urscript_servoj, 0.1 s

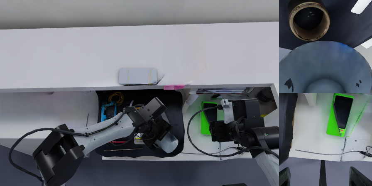R joints 6 59 52 -59 0 0, 234 -286 316, 40 5 -91, 10 -99 -1, 71. L joints -52 114 78 -32 30 -101, 210 -92 228, -18 -57 -80, 71 -64 30, 71. Camera 13 -7 1014, 46 3 -89, 1 -100 -2
servoj([0.1067, 1.0381, 0.9104, -1.0218, -0.0041, 0.0015]) # right
rq_move(69) # right
servoj([-0.9043, 1.9836, 1.3685, -0.5589, 0.5244, -1.7564]) # left
rq_move(70) # left

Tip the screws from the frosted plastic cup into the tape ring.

rq_move(68) # right
servoj([-0.8778, 1.9944, 1.3551, -0.5277, 0.6082, -1.7531]) # left
rq_move(83) # left
